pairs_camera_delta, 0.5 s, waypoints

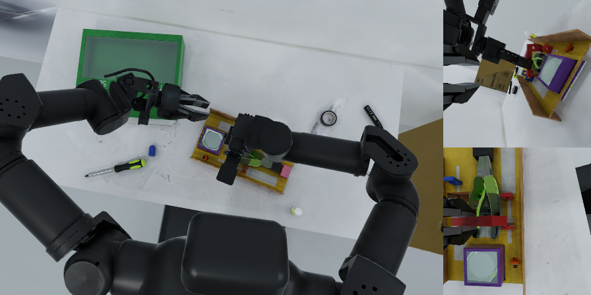R 52 -8 1118, 1 11 99, -93 -36 5, 14. L -50 -103 1012, 93 20 30, 5 -90 44, 28. Camera 1191, 0 -14 -99

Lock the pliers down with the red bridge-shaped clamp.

R: position x=-2 y=+8 z=+4 rotation rx=+9.6 ry=+3.8 rz=-0.4 grip=-14 | L: position x=+0 y=+0 z=+0 grip=+1
